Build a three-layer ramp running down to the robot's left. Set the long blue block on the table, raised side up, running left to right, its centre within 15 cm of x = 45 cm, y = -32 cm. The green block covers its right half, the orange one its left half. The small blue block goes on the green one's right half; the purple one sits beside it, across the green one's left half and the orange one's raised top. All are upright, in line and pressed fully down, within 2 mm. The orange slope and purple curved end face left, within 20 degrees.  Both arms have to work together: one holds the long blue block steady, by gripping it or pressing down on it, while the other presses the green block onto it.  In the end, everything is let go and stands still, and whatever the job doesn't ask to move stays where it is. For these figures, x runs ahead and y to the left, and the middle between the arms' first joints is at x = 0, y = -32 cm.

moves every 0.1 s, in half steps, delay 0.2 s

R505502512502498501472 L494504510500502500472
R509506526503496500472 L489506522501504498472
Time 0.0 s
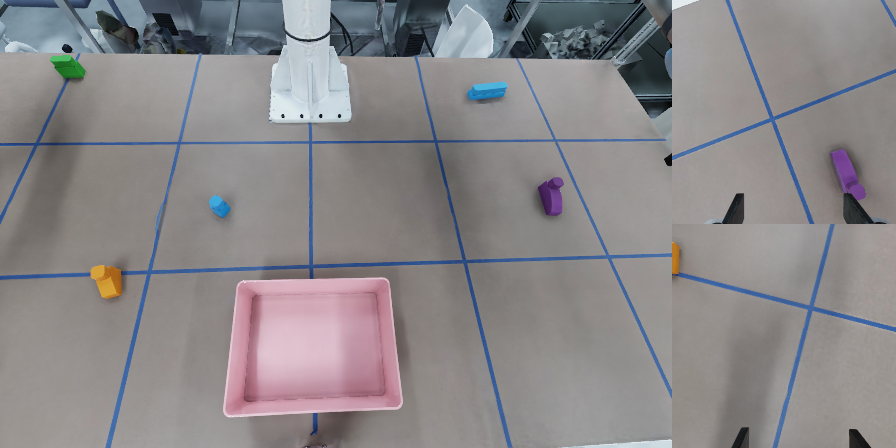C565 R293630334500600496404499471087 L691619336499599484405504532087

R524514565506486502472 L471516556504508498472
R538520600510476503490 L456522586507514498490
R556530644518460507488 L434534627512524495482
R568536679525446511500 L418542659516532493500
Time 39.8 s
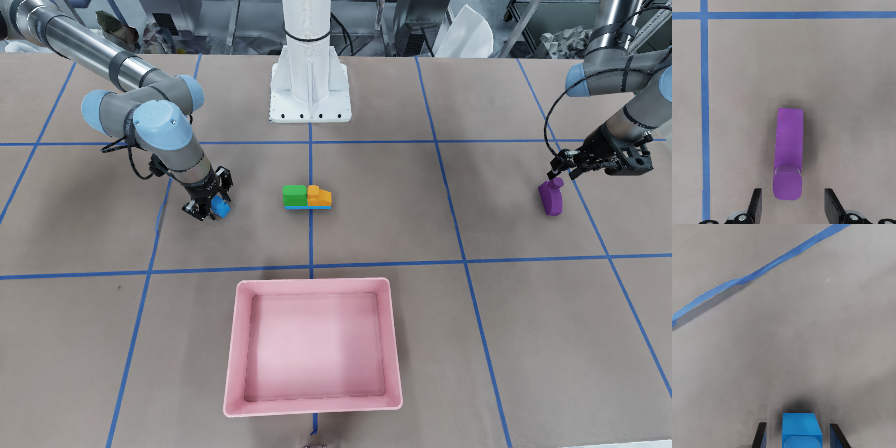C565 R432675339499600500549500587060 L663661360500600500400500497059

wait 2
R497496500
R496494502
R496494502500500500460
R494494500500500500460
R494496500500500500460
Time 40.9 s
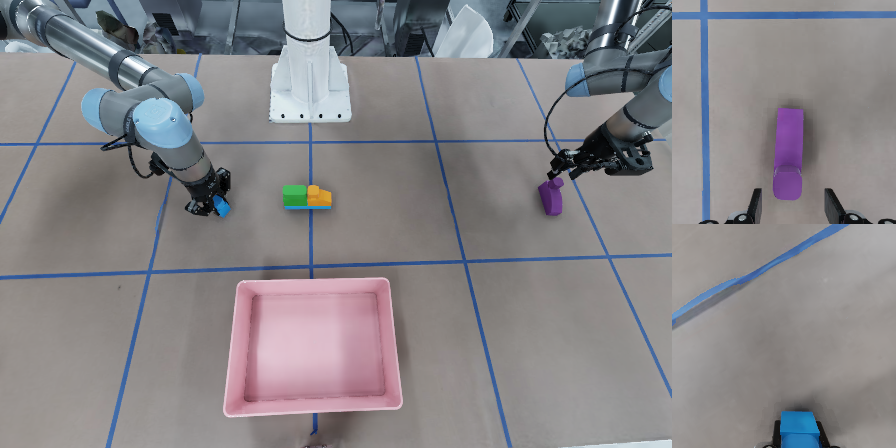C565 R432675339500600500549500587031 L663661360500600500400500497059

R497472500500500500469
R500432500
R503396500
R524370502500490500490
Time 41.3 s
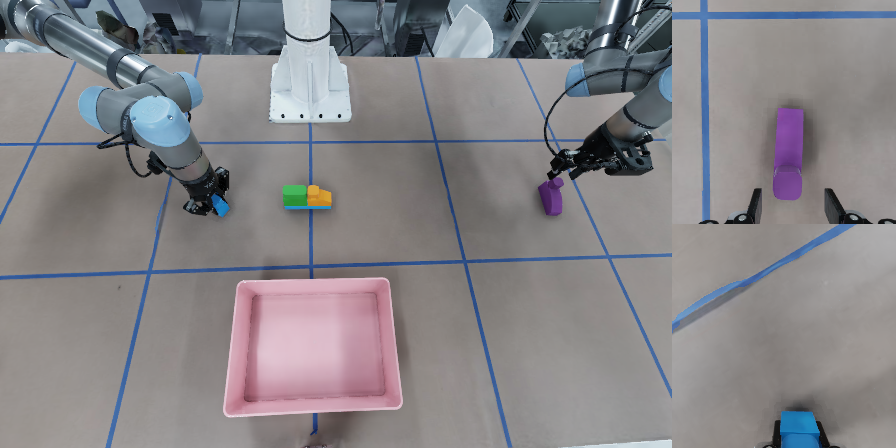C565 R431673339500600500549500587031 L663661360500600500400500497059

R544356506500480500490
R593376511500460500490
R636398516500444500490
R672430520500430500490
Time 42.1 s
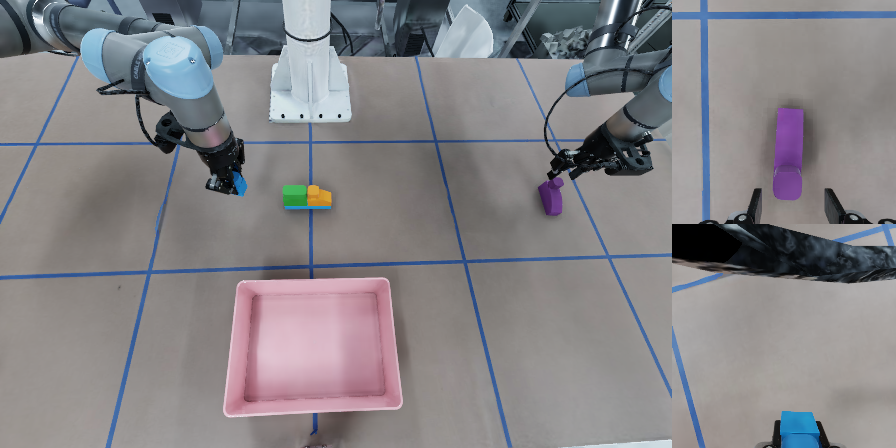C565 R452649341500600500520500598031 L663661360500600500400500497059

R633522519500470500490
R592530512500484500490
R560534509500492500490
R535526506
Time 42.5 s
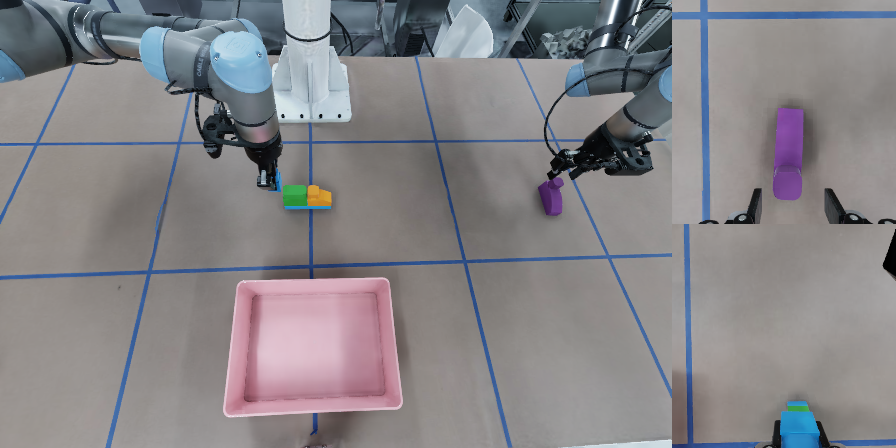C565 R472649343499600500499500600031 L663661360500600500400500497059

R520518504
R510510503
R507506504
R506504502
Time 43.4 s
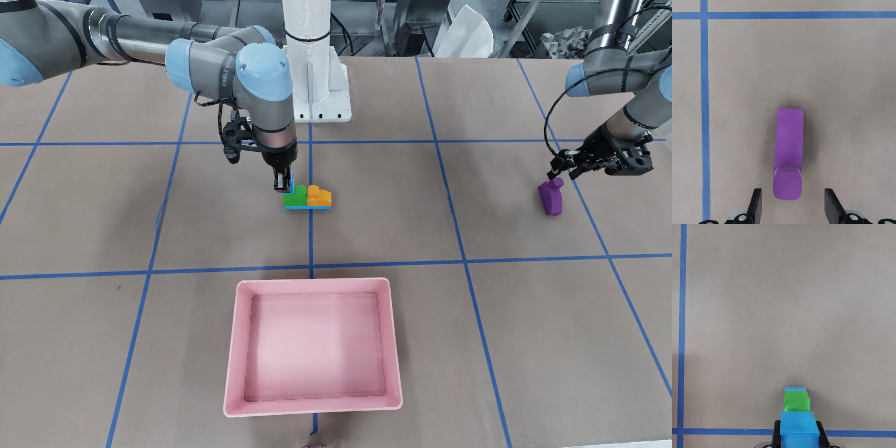C565 R478653344499600500496500600031 L663661360500600500400500497059

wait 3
R497506503 L503508487500502500500
R496512507 L504516474500506500500
R496516507 L506526468500508500500
R495522506 L507530464500510500500
R495522503 L505530470500508500500
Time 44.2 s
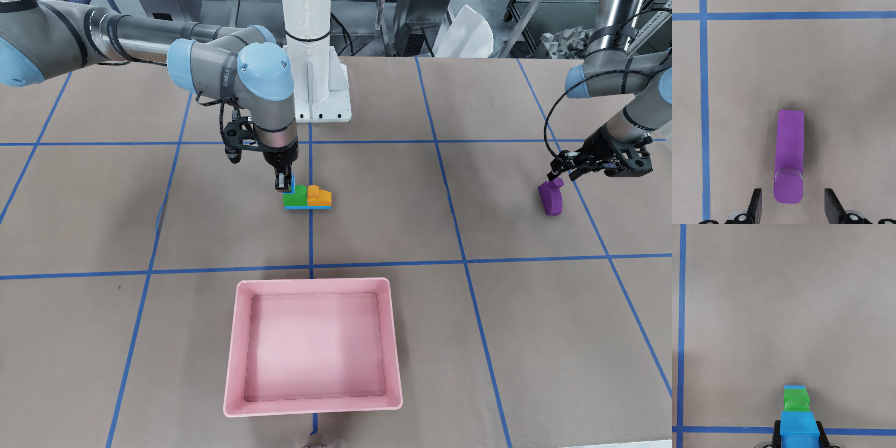C565 R478653345500600500496500600031 L663662359500600500400500498059

R496520502 L504528477500508500500
R496518502 L501524483
R497516500 L500524487
R497516500 L501522490
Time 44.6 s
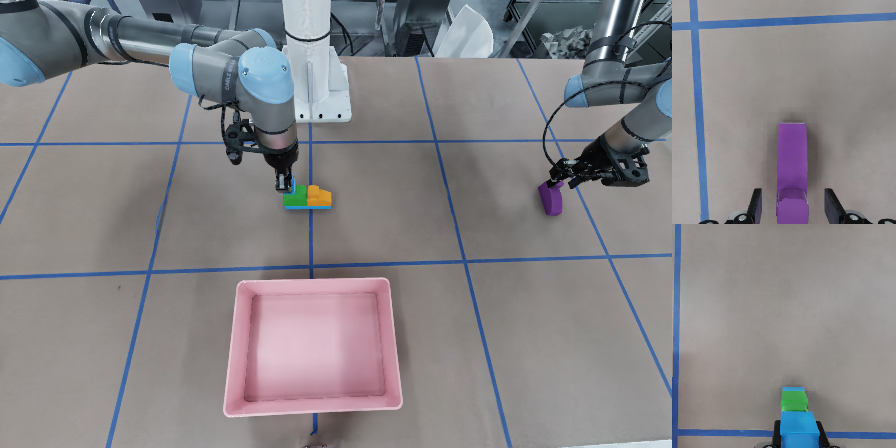C565 R478655345500600500496500600031 L664666355500600500400500501059

R496516499 L501522493
R496516499 L500522494
R496516499 L498522496
R497516500 L500524497
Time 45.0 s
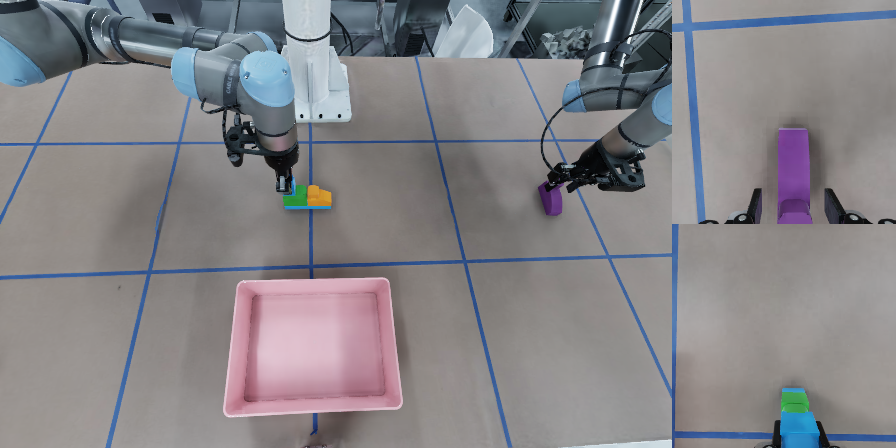C565 R478657345500600500496500600031 L664668354500600500400500503059

R497518500 L500524497
R498518499 L498526499
R498520499 L498526499
R498520499 L498522499
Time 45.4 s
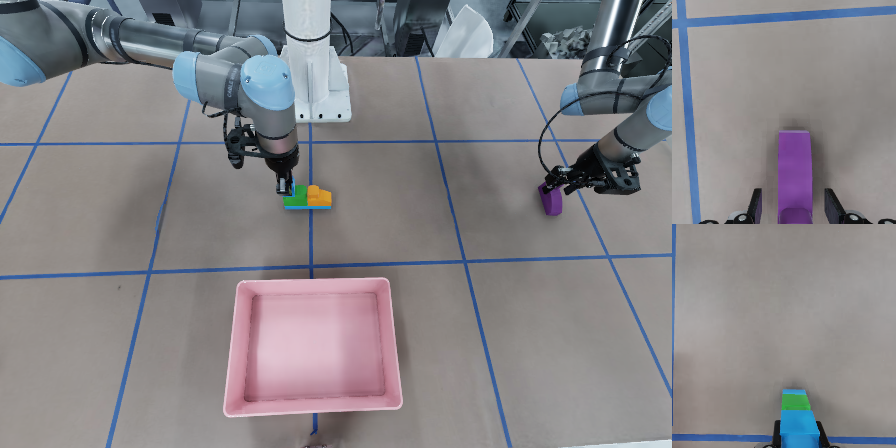C565 R478658345500600500496500600031 L664671354500600500400500503059

R498518499 L498518499
R497514500 L498512499
R497510500 L498508499
R499506502 L498504499
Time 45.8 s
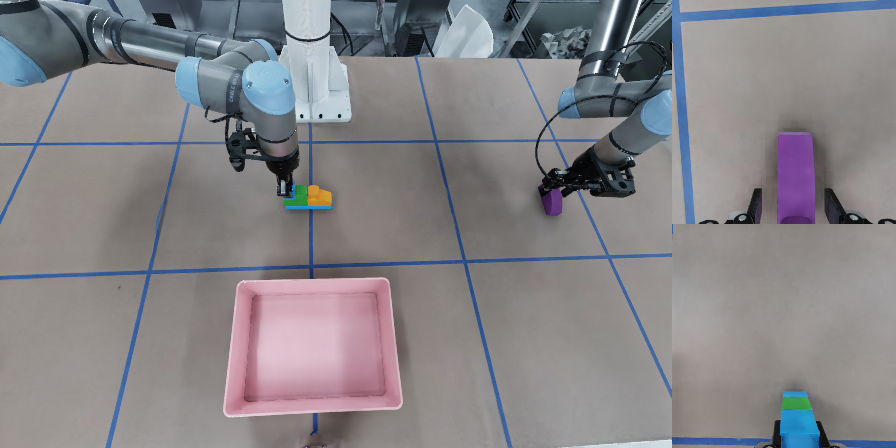C565 R478660345500600500496500600031 L664674354500600500400500503059

R497506500
R497506500
R497506500
R497506500
R496506502
R496506502500502500529 L500500500500502500460
R496504502500502500529 L500500500500502500460
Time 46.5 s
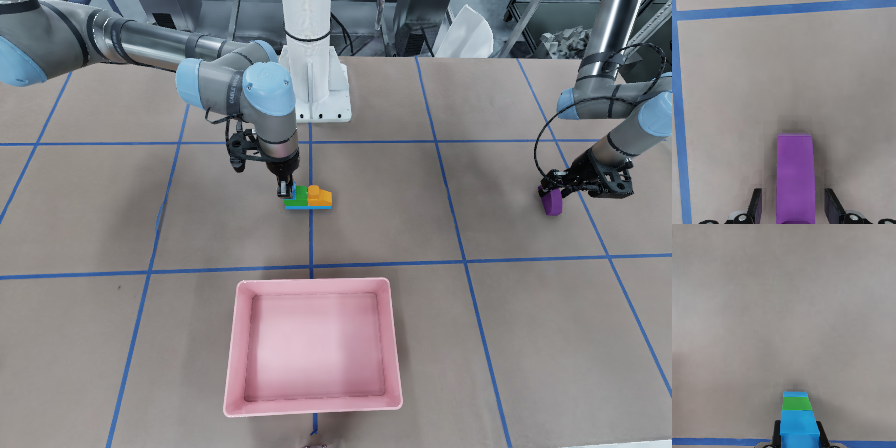C565 R478660345500600500496500600031 L664675353500600500400500503059

R497504503500502500529 L500500500500502500460
R496502502502500501529
R496488502502500501521 L500500500500500500460
R497472500502500501505 L500498500500500500464
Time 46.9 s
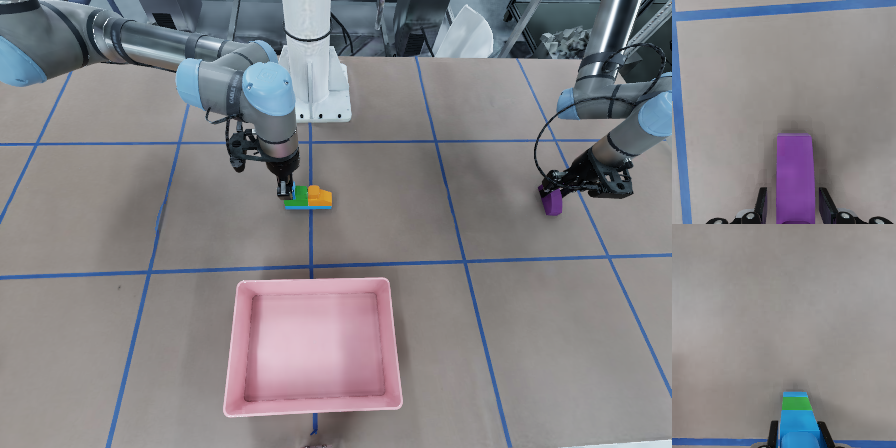C565 R478661345500600500497500600046 L664675353500600500400500503042

R494428500 L500486500500500500468
R496388499 L500472500500500500468
R465370501 L500432500500498500468
R432362506 L502398501
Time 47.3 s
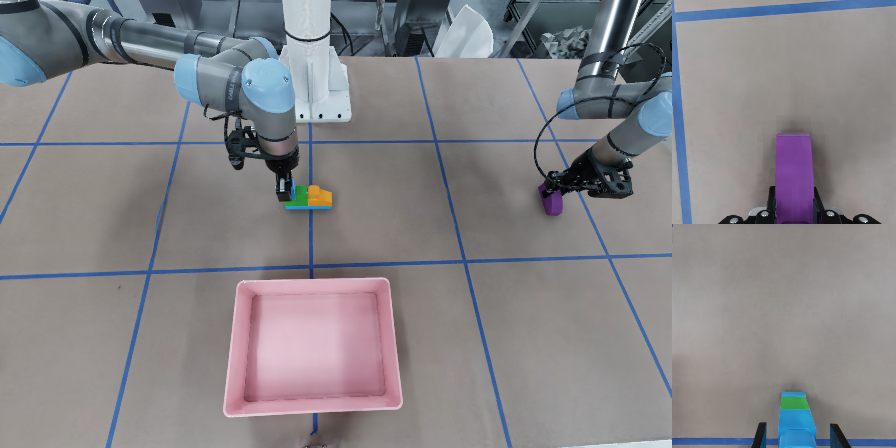C565 R478658345499600501497499600060 L664674353500600500400500504032

R376388510 L482368500500492500490
R327418516 L460350500500486500490
R289444520 L410368497500476500490
R266460522 L365392495500468500490
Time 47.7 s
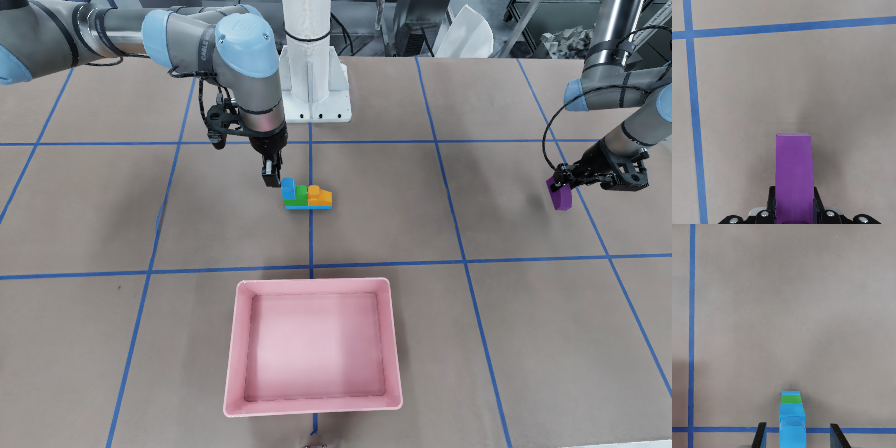C565 R471642346500600500497500600060 L663664353500600500400500503032

R254468524 L324424495500458500490
R248472525 L294448493500452500490
R256474524 L274464491500446500490
R265474523 L264474491500440500490
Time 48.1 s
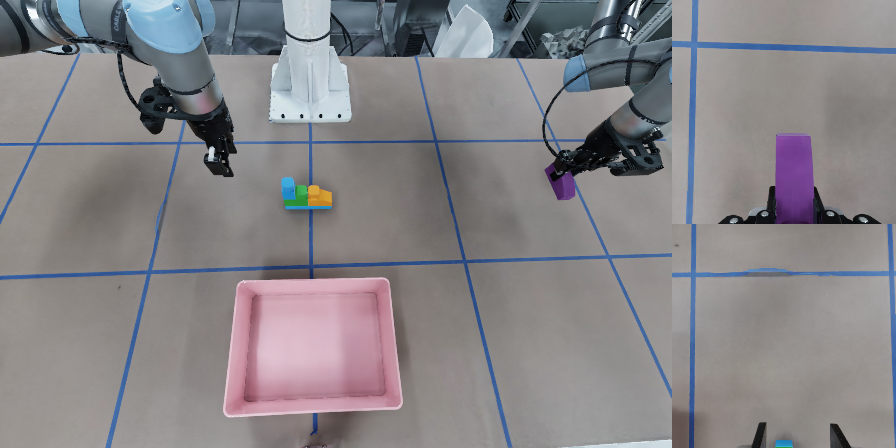C565 R444637348499600501497499600060 L649650352500600500400500491032

R295478522 L261478491500434500490
R321480519 L258480491500430500490
R364484515 L258480491500426500490
R399488511 L258482491500424500490
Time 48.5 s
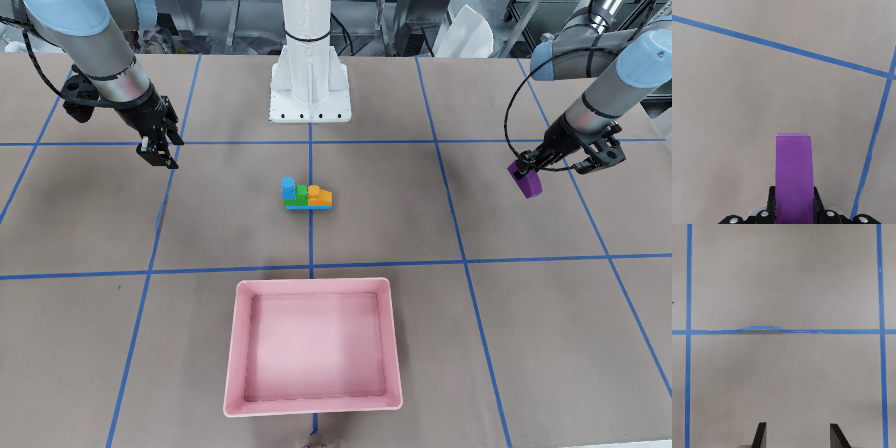C565 R416634350499600501497499600060 L621647351500600500406500467032

R435492508 L258482491500424500490
R461494506 L258480491500422500490
R479496503 L257480493500422500490
R489498501 L255480492500422500490
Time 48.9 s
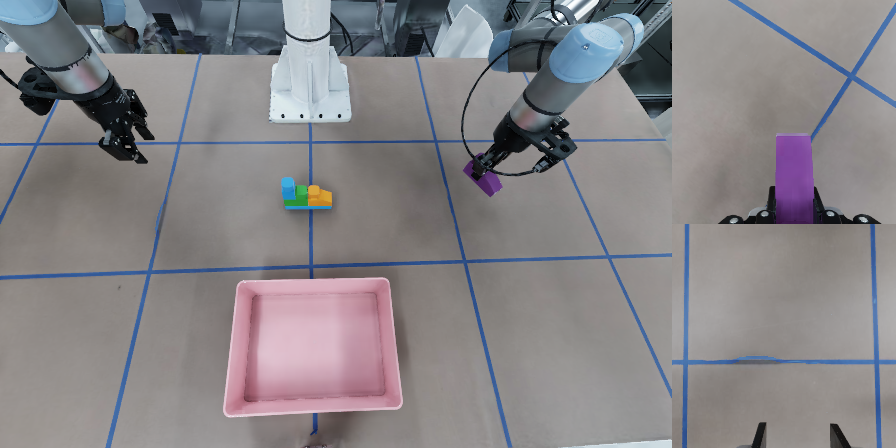C565 R403633352499600501497499600060 L592645349500600500420500440032

R494498500 L255480492500422500490
R497498500 L258482491500424500490
L258482491500426500490
L258482491500428500490
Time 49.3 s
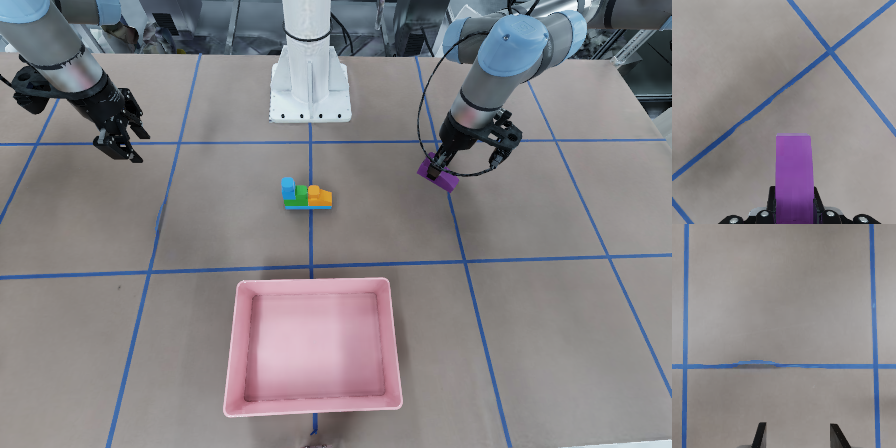C565 R401633352499600501497499600060 L563642348500600500444500417032

L258482491500432500490
L258482491500434500490
L264482491500442500490
L269482490500446500490
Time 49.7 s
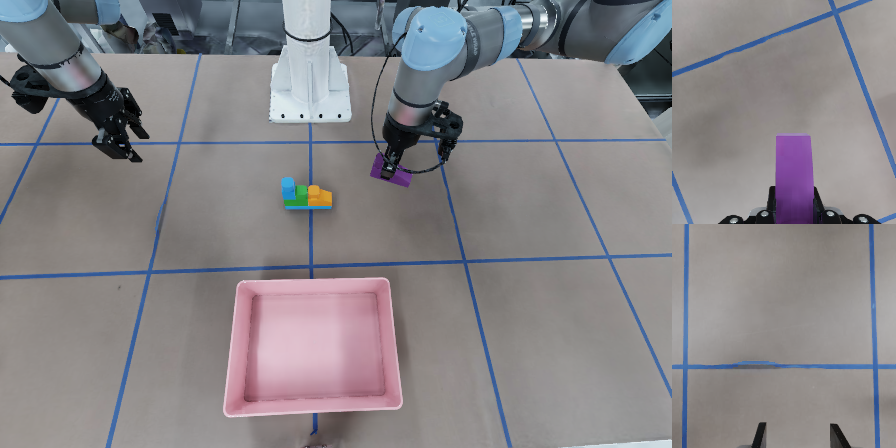C565 R401632352499600501497499600060 L534640347500600500471500404032

L288486490500456500490
L305490492500462500490
L342506494500474500490
L372522496500484500490
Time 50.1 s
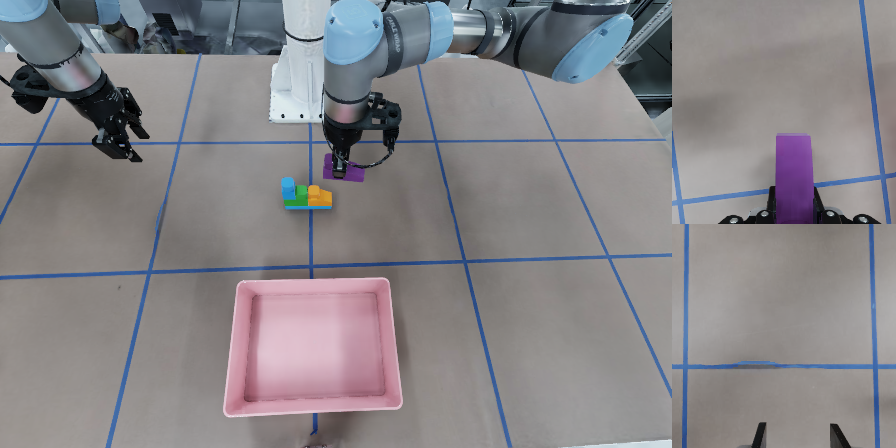C565 R401632352499600501497499600060 L506639346499600500493500400032

L413530497500490500490
L443534499
L469526500
L484518500
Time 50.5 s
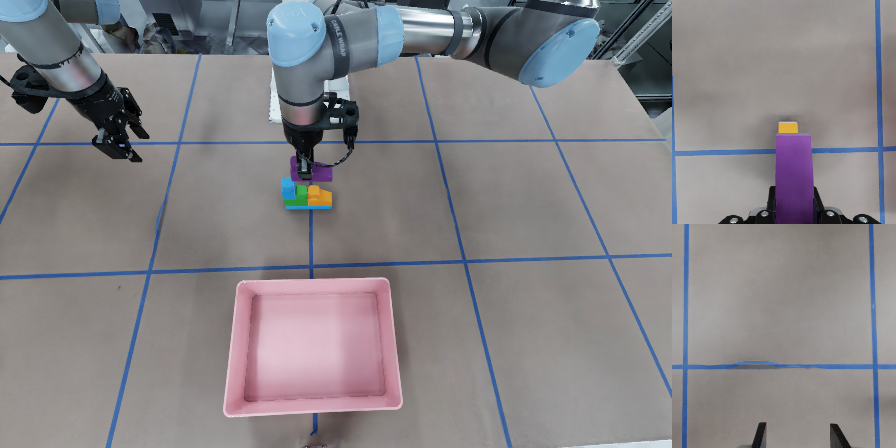C565 R401632352499600501497499600060 L490640345500600500502500400032

L492510501
L497506500
L497502500
hold
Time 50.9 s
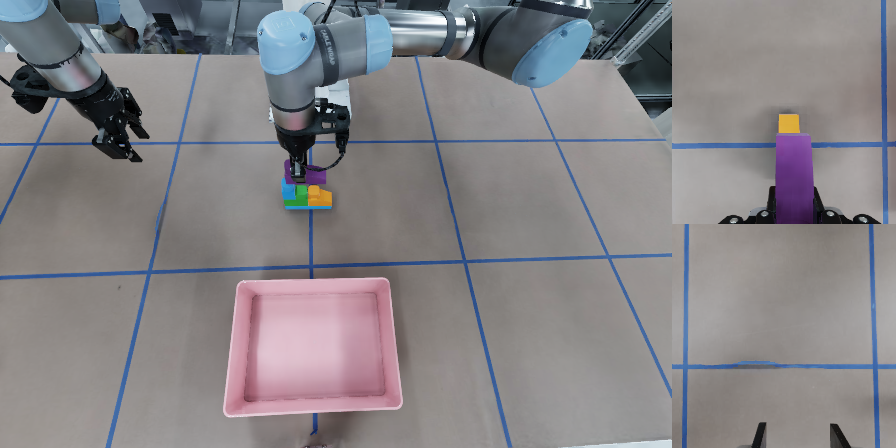C565 R401632352499600501497499600060 L487643345500600500503500400032

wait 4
L507504501
L513508500
L523508501
L531508503
L534504503
L534502503
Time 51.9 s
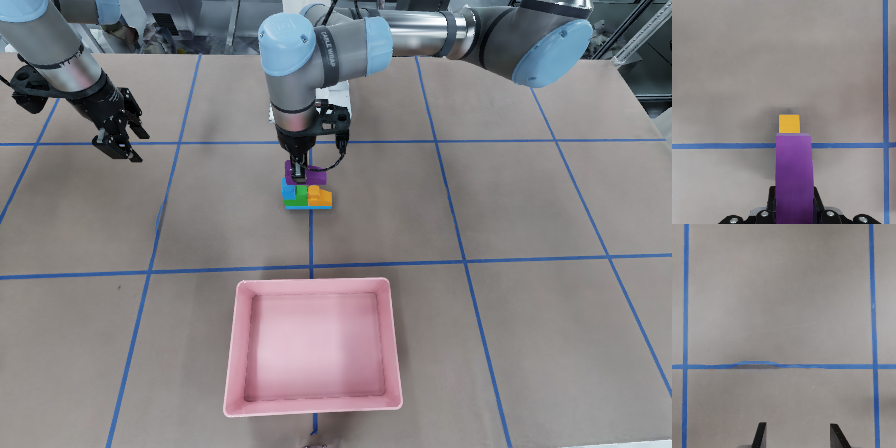C565 R401632352499600501497499600060 L488644345499600500503500400032

L527514499
L520526498
L513538498
L507546498
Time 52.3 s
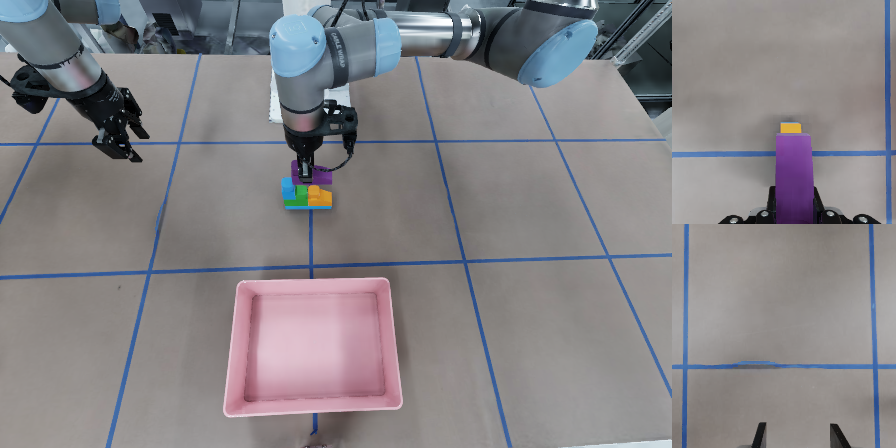C565 R401632352499600501497499600060 L491645346499600500503500400032

L506550500
L502548501
L500544500
L499538502
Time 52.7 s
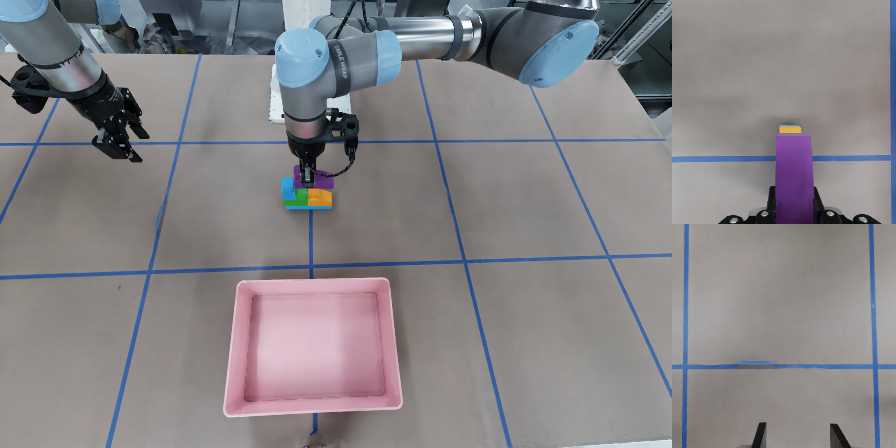C565 R401632352499600501497499600060 L492649345499600500503500400032

L500532500
L500528500
L500522500
L503520500
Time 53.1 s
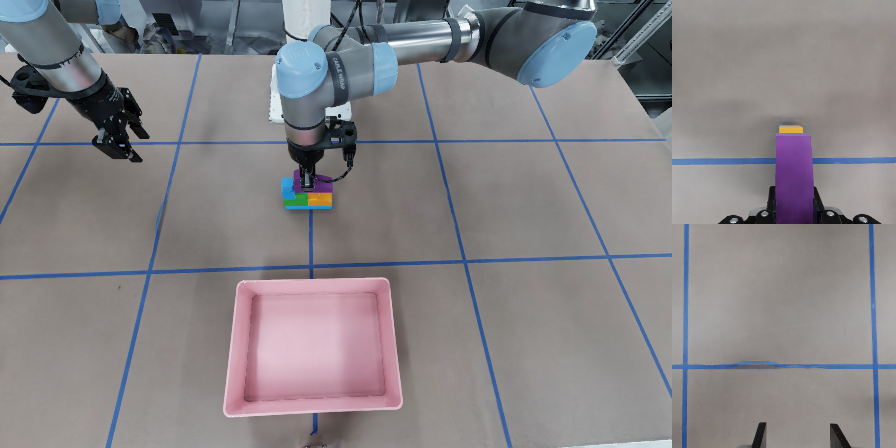C565 R401632352499600501497499600060 L491653345499600500503500400032

L503518500
L503516500
L503516500
L504514501
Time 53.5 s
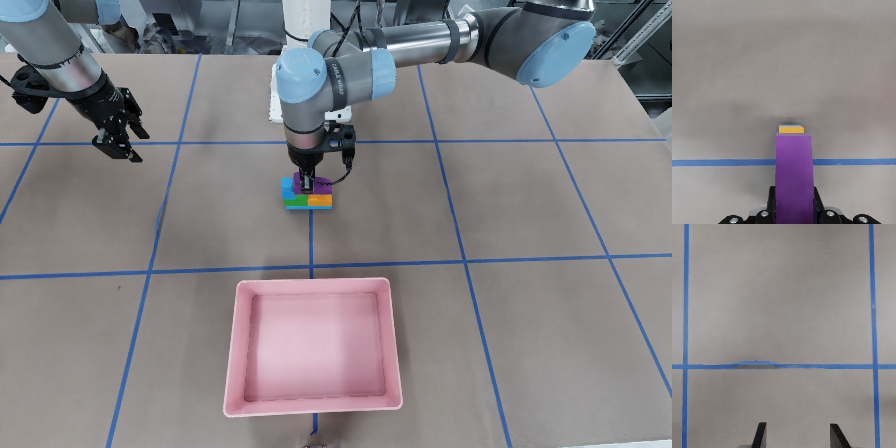C565 R401632352499600501497499600060 L491656345499600500503500400032

L503516500
L503518500
L503520500
L501520498
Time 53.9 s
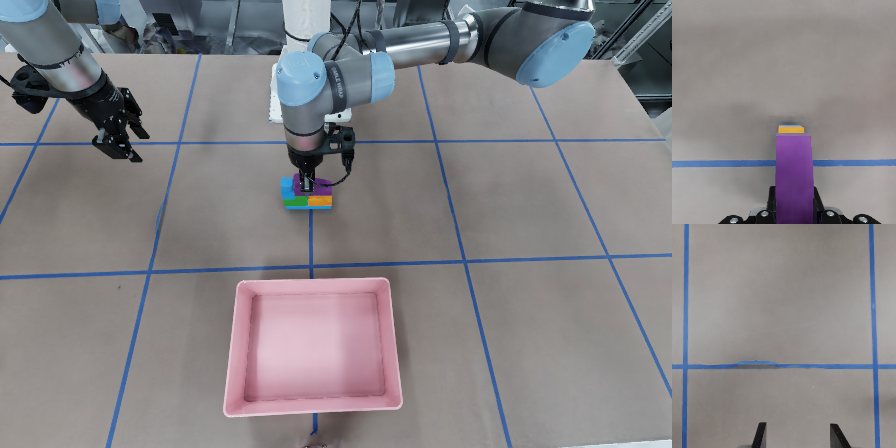C565 R401632352499600501497499600060 L491657345499600500503500400032

L501518498
L501516498
L501514498
L501514498
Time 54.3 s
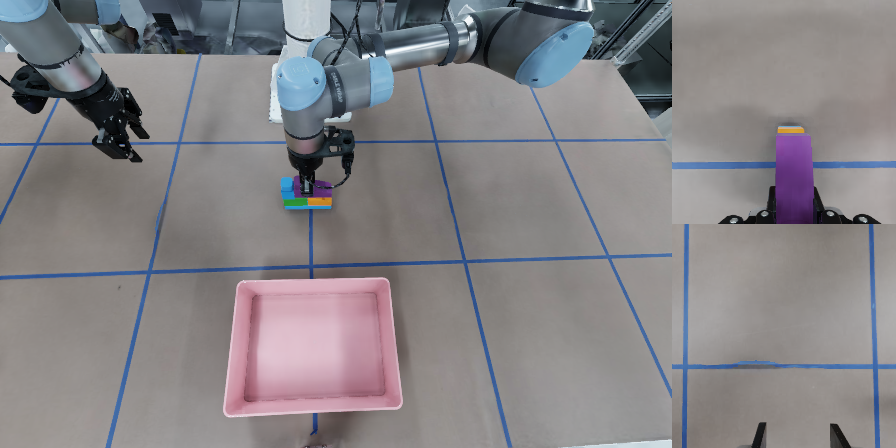C565 R401632352499600501497499600060 L491659345499600500503500400032

L500510500
L502508501
L502504501
hold
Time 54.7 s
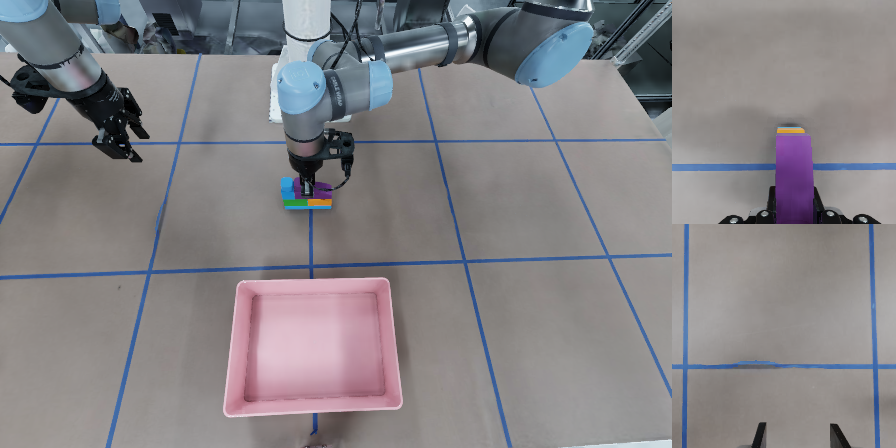C565 R401632352499600501497499600060 L491660345499600500503500400032

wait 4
L502502501501502498528
L502502501501502498528
L502502501501502498528
L503500500500500500528
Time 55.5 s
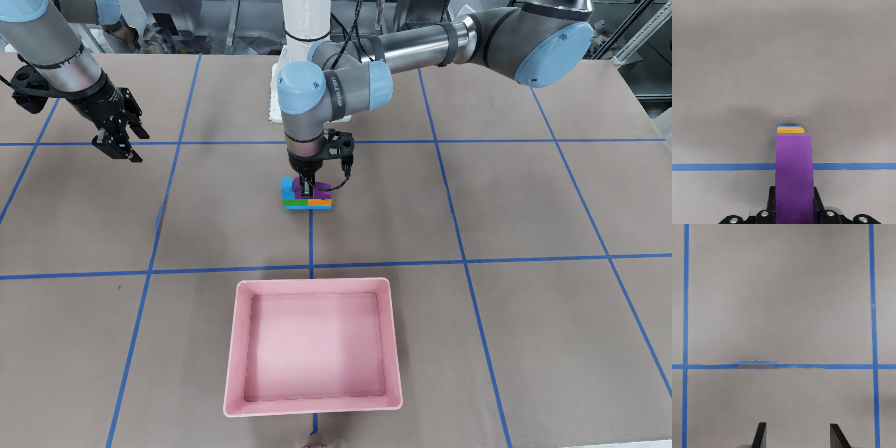C565 R401632352499600501497499600060 L491661345499600500503500400032

L503488500500500500527
L502476501500500500512
L502442501
L503412500
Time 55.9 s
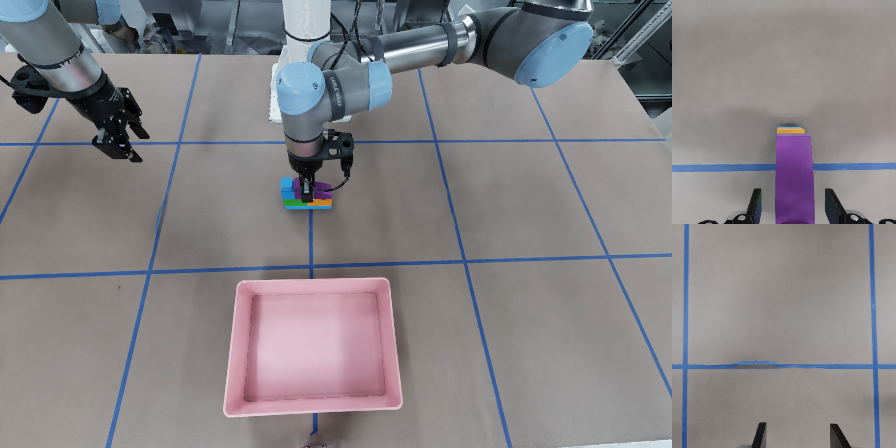C565 R401632352499600501497499600060 L491660345500600500502500400060

L497386513
L491370526
L478380566
L468396599
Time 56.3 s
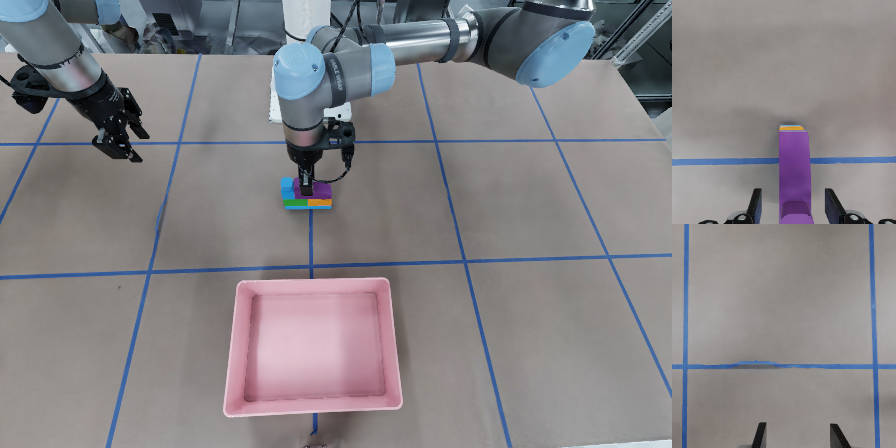C565 R401632352499600501497499600060 L491652346500600500502500400060

L458420627
L452442646
L454458637
L459470625
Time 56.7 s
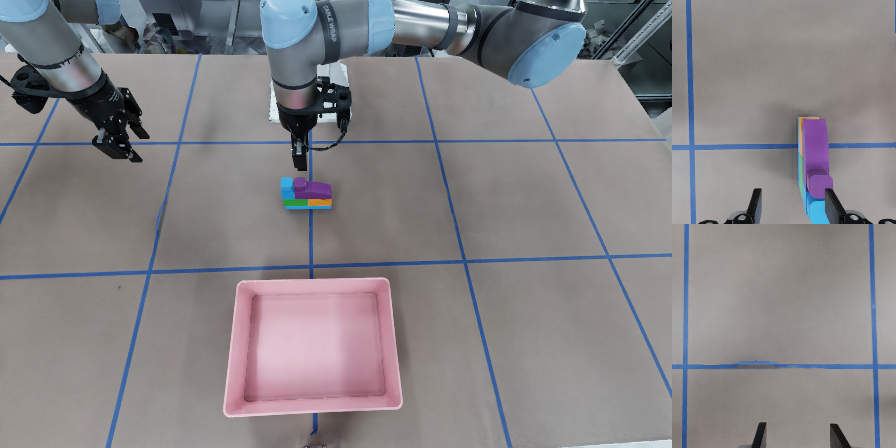C565 R401632352499600501497499600060 L487639356500600500502500400060

L470478598
L476484574
L484490547
L489494528
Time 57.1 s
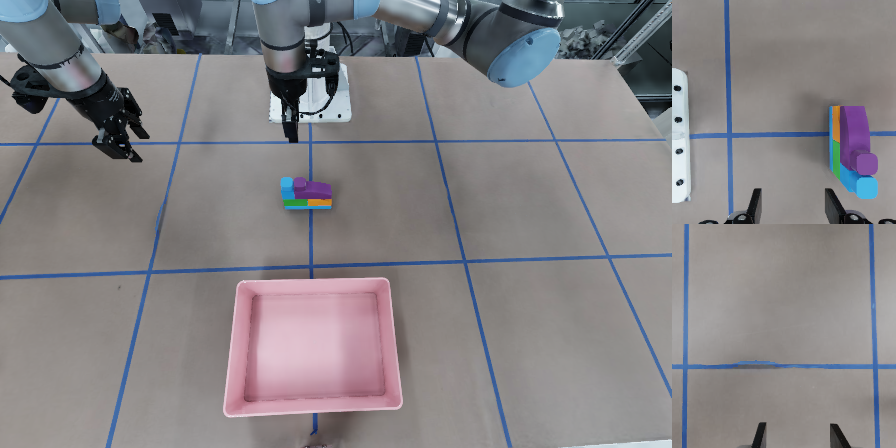C565 R401632352499600501497499600060 L482635371500600500502500400060

L496496515
L498498506
hold
hold
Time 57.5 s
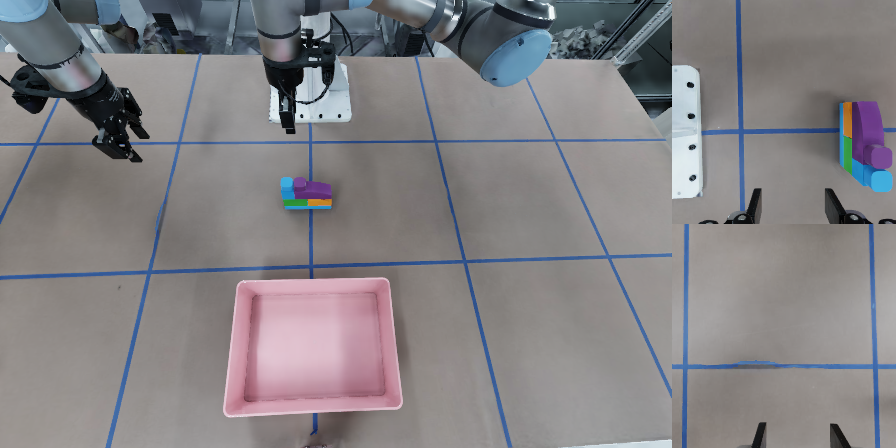C565 R401632352499600501497499600060 L481634376500600500502500400060

hold
hold
hold
hold
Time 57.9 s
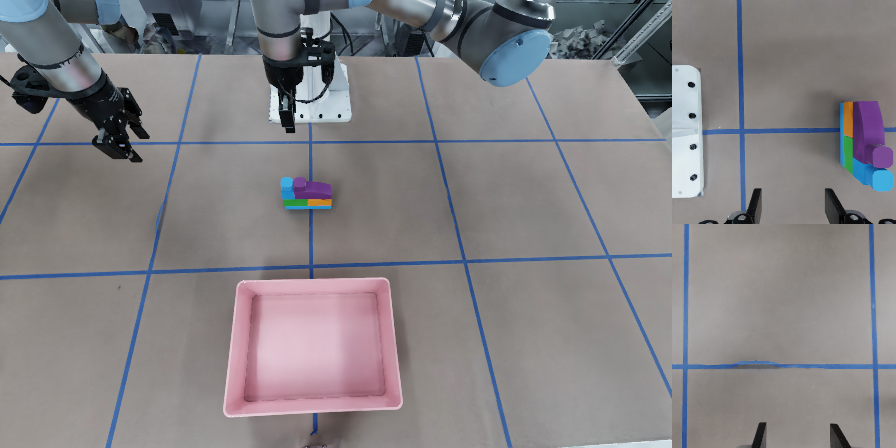C565 R401632352499600501497499600060 L480634376500600500502500400060

hold
hold
hold
hold
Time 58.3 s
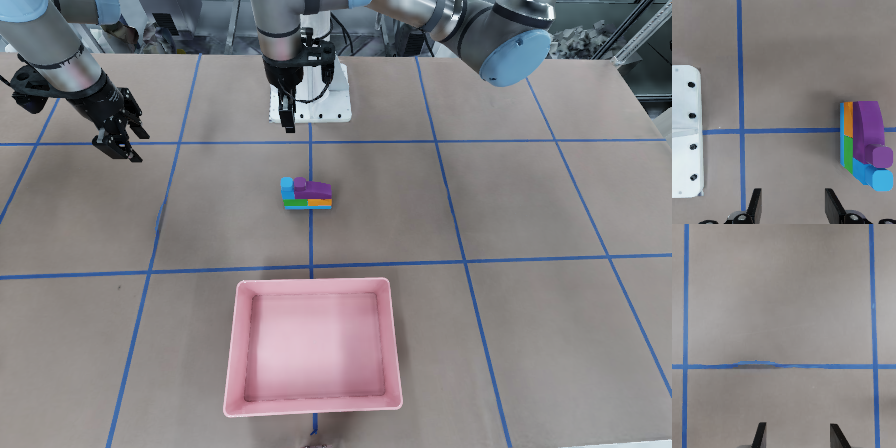C565 R401632352499600501497499600060 L480634376500600500502500400060

hold
hold
hold
hold
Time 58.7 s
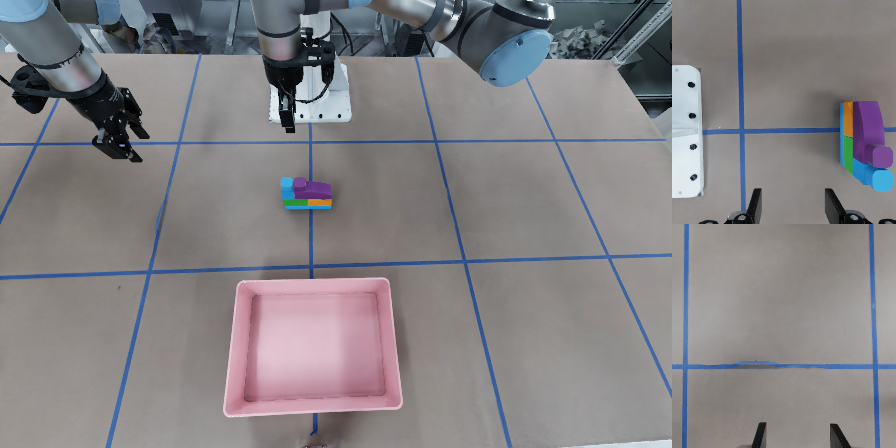C565 R401632352499600501497499600060 L480634376500600500502500400060

done
